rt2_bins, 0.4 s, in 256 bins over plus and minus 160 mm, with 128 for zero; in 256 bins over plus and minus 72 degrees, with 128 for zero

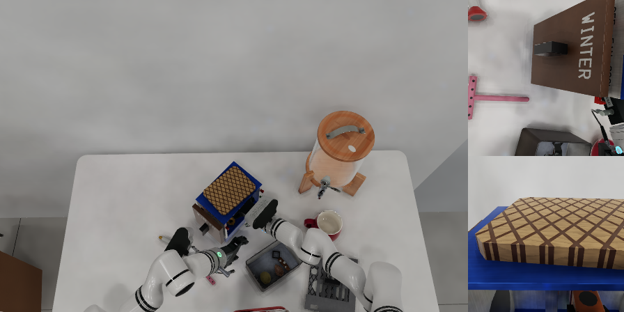R 509 34 85, 63 60 -49, 69 -72 1, 30. L 330 23 166, 34 -43 -83, 63 -55 54, 48. Camera 55 46 1328, 44 -2 -90, -7 -100 -1

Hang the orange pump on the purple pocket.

0 128 128 129 129 128 128 79 126 142 124 131 131 130 132
